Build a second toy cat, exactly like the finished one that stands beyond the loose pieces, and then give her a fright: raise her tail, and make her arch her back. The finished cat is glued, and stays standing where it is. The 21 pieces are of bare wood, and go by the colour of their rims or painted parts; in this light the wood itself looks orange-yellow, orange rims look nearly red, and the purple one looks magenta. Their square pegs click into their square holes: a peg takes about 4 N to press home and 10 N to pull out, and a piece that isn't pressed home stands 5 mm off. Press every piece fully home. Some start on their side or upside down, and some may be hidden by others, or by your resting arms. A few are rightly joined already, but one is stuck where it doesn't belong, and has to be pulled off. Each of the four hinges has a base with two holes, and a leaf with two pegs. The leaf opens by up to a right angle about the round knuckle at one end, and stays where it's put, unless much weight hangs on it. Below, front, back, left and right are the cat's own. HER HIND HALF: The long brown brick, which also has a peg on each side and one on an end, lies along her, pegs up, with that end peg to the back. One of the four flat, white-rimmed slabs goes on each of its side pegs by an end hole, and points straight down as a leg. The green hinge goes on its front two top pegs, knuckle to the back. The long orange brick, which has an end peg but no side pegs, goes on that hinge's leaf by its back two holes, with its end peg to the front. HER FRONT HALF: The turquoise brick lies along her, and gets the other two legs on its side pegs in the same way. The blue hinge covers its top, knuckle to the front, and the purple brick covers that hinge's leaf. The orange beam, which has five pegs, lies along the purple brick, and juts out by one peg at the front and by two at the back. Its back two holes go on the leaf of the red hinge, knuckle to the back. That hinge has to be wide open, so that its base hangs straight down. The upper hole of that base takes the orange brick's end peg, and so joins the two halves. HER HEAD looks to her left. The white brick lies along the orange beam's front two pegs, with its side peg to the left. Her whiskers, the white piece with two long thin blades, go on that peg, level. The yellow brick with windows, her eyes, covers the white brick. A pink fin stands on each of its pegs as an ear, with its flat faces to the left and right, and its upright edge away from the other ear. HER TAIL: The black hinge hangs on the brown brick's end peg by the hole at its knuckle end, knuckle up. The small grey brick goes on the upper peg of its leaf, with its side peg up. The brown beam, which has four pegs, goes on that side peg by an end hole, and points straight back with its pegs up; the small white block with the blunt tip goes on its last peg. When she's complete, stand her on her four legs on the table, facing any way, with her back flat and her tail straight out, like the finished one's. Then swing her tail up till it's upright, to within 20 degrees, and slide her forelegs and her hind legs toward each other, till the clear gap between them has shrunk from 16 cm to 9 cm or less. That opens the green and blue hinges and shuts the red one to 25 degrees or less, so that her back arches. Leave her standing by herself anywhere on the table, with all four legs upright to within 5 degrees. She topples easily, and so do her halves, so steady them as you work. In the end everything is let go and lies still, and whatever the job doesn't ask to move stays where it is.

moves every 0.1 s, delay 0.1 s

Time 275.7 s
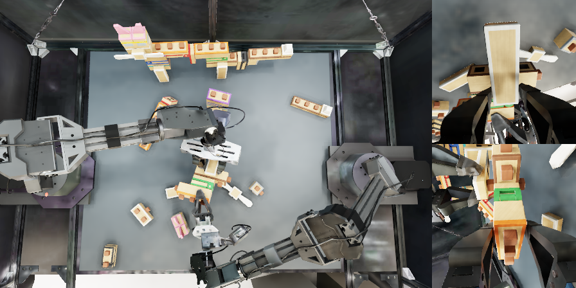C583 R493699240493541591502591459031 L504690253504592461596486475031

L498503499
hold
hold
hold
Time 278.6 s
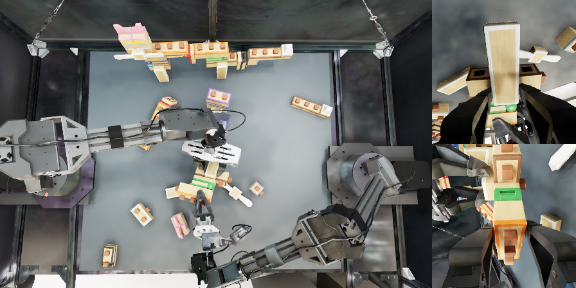C583 R494699239493542591504591459031 L504692251503591460595485473031

R498501500
R498501500
R498501499
R498501499
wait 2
R500502500
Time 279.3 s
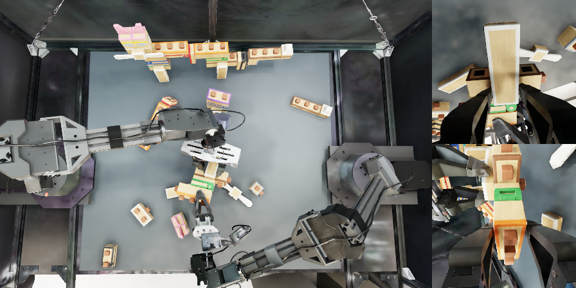C583 R493699239493542591503591458031 L504692251503591460595485473031

R500502500
R500502500
hold
R500502500
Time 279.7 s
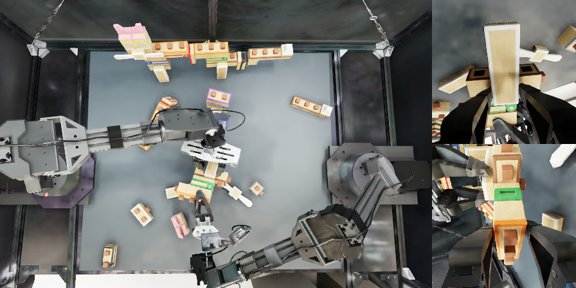C583 R493699239493541591502591459031 L504692251502592460595486473031

hold
hold
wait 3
L501500501501500500519
L501500501501500500519
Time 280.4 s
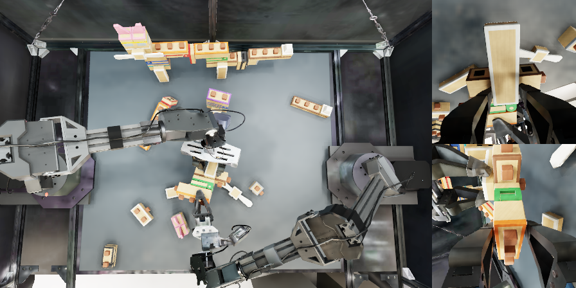C583 R493699240493540591502591460031 L504692251502592460595486473032

L501500501501499500515
hold
R501502499
hold
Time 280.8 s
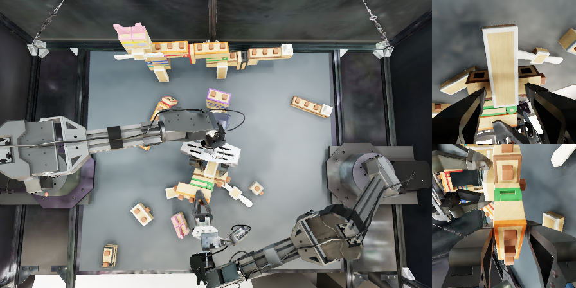C583 R493699240493540591502592460031 L504692252502592462595487473047

hold
L500493502
L500488504
L500486505
L501483507
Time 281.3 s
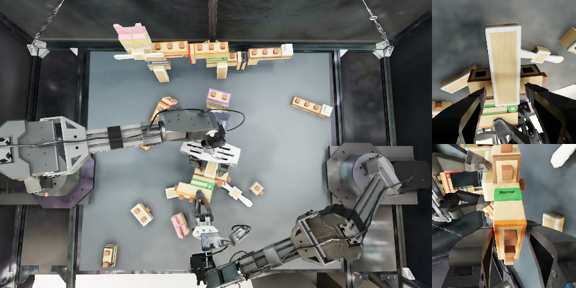C583 R493699240493540591502592460031 L504692252501592461595487473047

L501479509
L502479510
R499498495497500504490 L502483509500499497500
R498494491495501508490 L502485507500499497500
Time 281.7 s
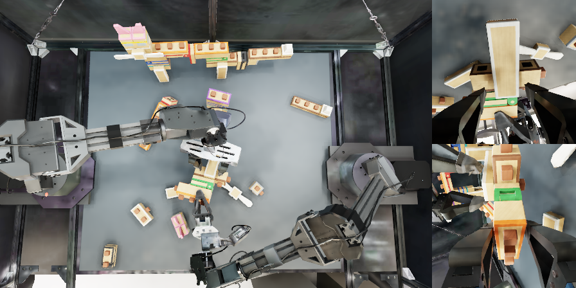C583 R493699239493541591501591459031 L503689252499592461595489472047

R498490487494501511490 L503487506500499497500
R497485484493501512490 L503488505500499497500
R498485484494501510490 L503488505500499496500
R497484485494501510490 L502489505500499497500
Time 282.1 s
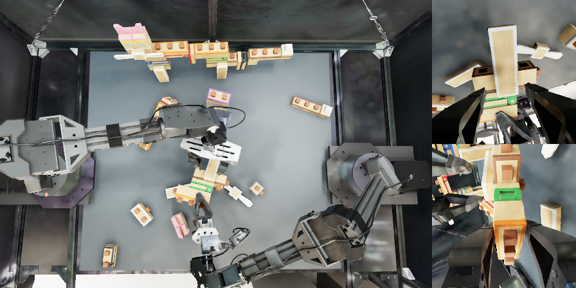C583 R492698237491544589492589456031 L503688253499592461595489472047

R497484485493501511490 L502492505
R498482485493502512490 L502495503
R498481483493501512490 L501497500
R498481482492501512490
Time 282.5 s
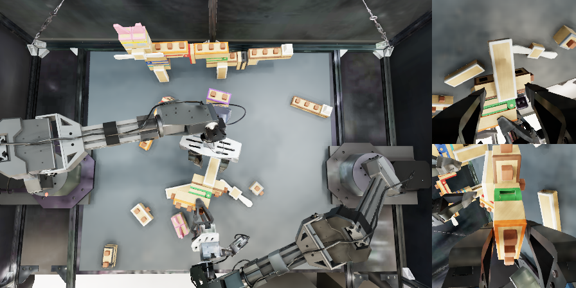C583 R491695233488548587479584450031 L504686254502592461595487473047

R498481482492501513490
R499484486494501510490
R499485486494501509490
R499483486492502510490
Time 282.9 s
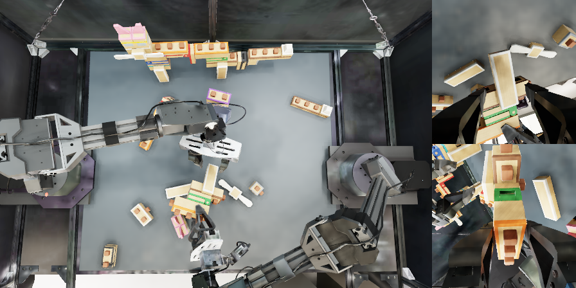C583 R490692228484552584468578446031 L504686254502592461595486473047

R499481484491502512490
R499482485493501510490
R500482484493501510490
R500482484492502511490
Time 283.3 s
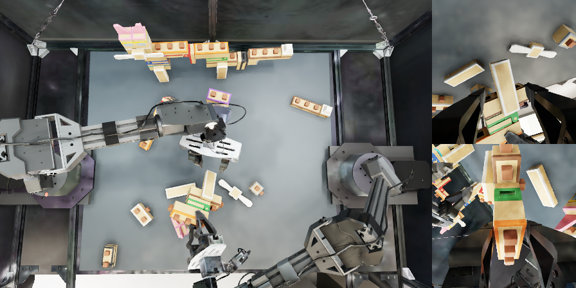C583 R489689224480556581458570442031 L504686254502592461595486473047

R500480482491502512490
R500482484492501510490
R500481484492501509490
R501481484491502510490
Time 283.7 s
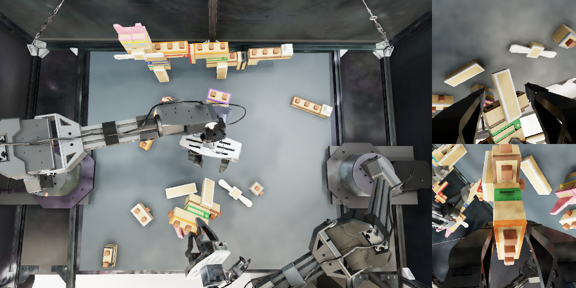C583 R488685220476559577449560438031 L504686254502592461595486473047

R501480484491502511490
R501481485492502510490
R501481485492501510490
R502481484491501509490
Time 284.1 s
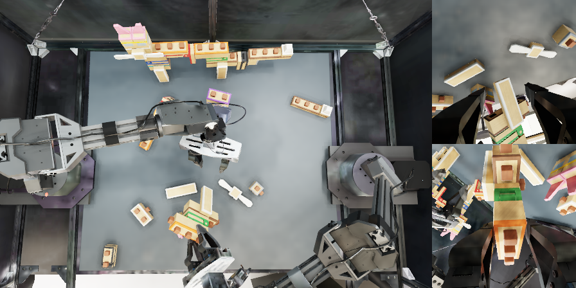C583 R488681216473562573441549436031 L504686254502592461595486473047

R502480483491502510490
R502481485492501509490
R503482485493501508490
R504480484492500508490
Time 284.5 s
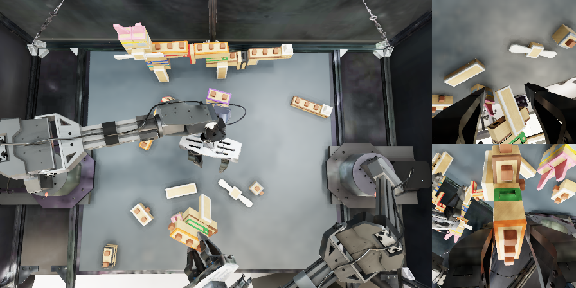C583 R488678211469565569435539435031 L504686254502592461595486473047

R505480484492500508490
R505482487494500506490
R507484487495499504490
R509484487496498504490
